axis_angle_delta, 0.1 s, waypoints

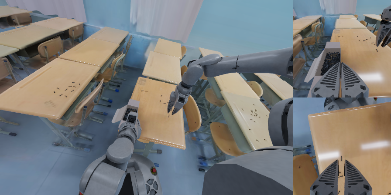R 401 -357 48, -1 1 -100, 56 83 0, 21. L 380 -104 55, 73 -34 -60, -43 -90 0, 2. Base. Head -18 48. Camera 54 8 613, 63 -29 -72, -26 -95 17

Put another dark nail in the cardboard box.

right position: 0.4 0.1 -0.2; gripper: 2.2
left position: 0.1 -0.1 0.0; rotation: 0.79 -0.01 0.61 0.4; gripper: 0.0
base: 0.0 0.0 0.0
head: 0.9 -0.5
